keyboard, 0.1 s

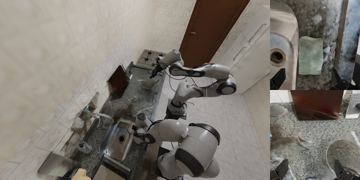R 179 754 833, -47 87 16, 35 2 94, 88. L 51 1066 350, -1 100 2, 97 2 -26, 88. Camera 1150, 1 77 64, 100 -1 0

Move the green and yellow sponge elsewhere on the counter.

L> d1 f2 w1 e1
